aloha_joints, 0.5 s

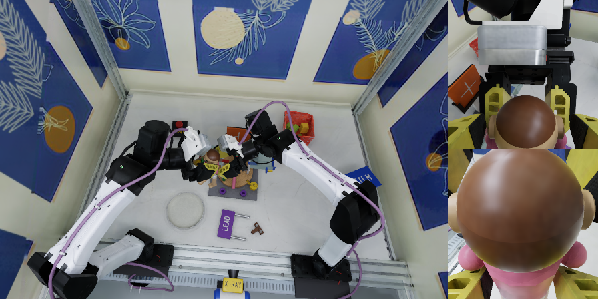R joints 40 101 88 -37 -62 -47, 236 79 266, -33 88 -35, 94 35 0, 45. L joints -24 58 65 -37 38 22, 231 86 326, 36 -84 -42, -92 -39 -1, 65. Camera -119 40 946, 52 2 -85, 7 -100 2
[-0.427, 1.020, 1.132, -0.654, 0.662, 0.378, 0.70, 0.691, 1.769, 1.535, -0.639, -1.090, -0.821, 0.48]

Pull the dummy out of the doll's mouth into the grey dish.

[-0.343, 0.973, 1.103, -0.738, 0.754, 0.438, 0.71, 0.691, 1.769, 1.539, -0.643, -1.098, -0.823, 0.32]
